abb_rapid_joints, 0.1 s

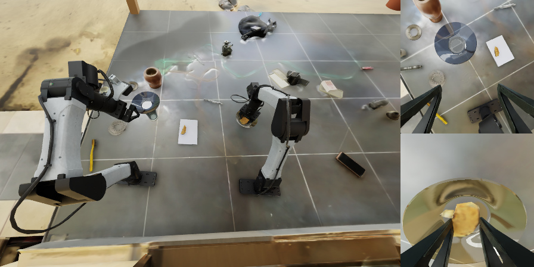R joints 6 121 88 -58 0 45, 390 -268 21, -1 0 -100, -62 -78 1, 46. L joints 12 66 80 -81 15 31, 234 316 261, 42 -18 -89, -38 -92 1, 98. Camera -95 1 750, 45 1 -89, 7 -100 3
T_ROB_R: MoveAbsJ [6.4,121.5,88.3,-57.5,0.2,44.7], vmax, fine, tool0;
T_ROB_R: g_MoveTo 46.1;
T_ROB_L: MoveAbsJ [12.1,66.3,79.9,-80.6,15.3,31.3], vmax, fine, tool0;
T_ROB_L: g_MoveTo 97.6;

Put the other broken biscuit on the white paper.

T_ROB_R: MoveAbsJ [6.4,121.6,88.8,-57.7,0.2,44.7], vmax, fine, tool0;
T_ROB_R: g_MoveTo 42.0;
T_ROB_L: g_MoveTo 98.0;
